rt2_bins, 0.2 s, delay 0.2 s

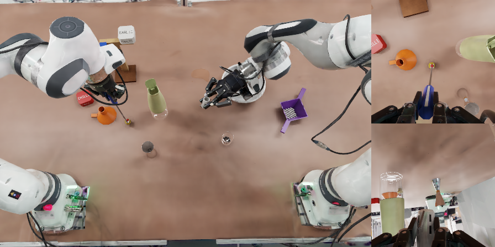R 315 -67 168, -45 81 -37, -89 -44 12, 26. L 289 265 280, 1 2 -100, -16 -99 -2, 18. Camera -82 9 1055, 33 0 -94, -1 -100 -1

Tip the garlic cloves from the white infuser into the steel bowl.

0 118 140 124 126 125 132 254 126 128 128 128 128 128 254
